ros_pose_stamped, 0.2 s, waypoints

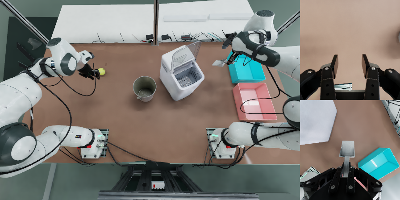R 516 -533 302, -4 -11 -99, 75 -66 4, 19. L 414 457 272, 0 -12 -99, -1 -99 12, 45. Camera -31 43 1066, 32 1 -95, 0 -100 -1
right_pose: {position: {x: 0.5157, y: -0.5335, z: 0.3015}, orientation: {x: 0.909, y: 0.413, z: -0.041, w: 0.040}}
right_gripper: {position: 0.0186}
left_pose: {position: {x: 0.4136, y: 0.4571, z: 0.2725}, orientation: {x: 0.998, y: -0.005, z: -0.002, w: 0.062}}
left_gripper: {position: 0.0451}

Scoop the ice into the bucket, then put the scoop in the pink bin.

right_pose: {position: {x: 0.5028, y: -0.5168, z: 0.3343}, orientation: {x: 0.852, y: 0.517, z: -0.064, w: 0.050}}
right_gripper: {position: 0.0004}
left_gripper: {position: 0.0443}
